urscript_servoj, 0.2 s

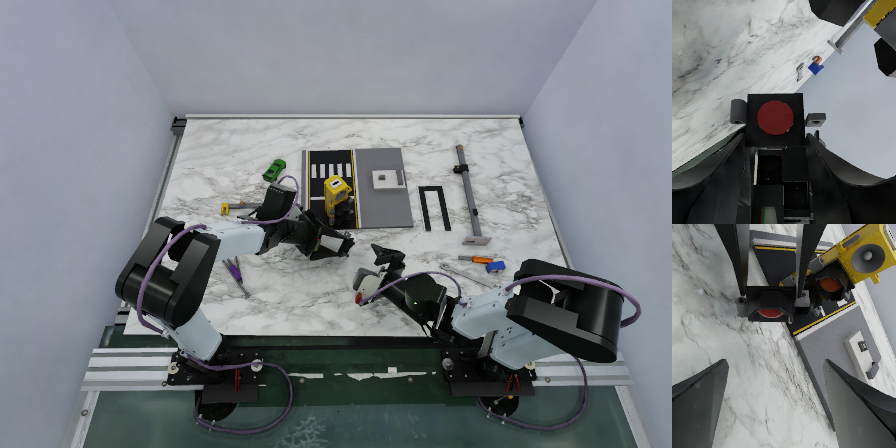R joints 61 88 10 66 16 -44, 226 -41 79, 70 68 -20, 58 -39 71, 70. L joints -26 97 43 3 40 -83, 268 28 71, 17 -78 -60, 62 -39 68, 43. Camera -108 40 840, 49 -1 -87, -1 -100 0
servoj([1.0694, 1.5272, 0.1671, 1.1441, 0.2877, -0.7617]) # right
rq_move(49) # right
servoj([-0.4501, 1.6849, 0.7517, 0.0602, 0.7053, -1.4519]) # left
rq_move(127) # left

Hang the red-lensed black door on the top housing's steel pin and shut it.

servoj([1.0814, 1.5533, 0.1980, 1.1503, 0.3038, -0.7691]) # right
rq_move(48) # right
servoj([-0.4467, 1.6860, 0.7632, 0.0690, 0.7259, -1.4404]) # left
rq_move(255) # left
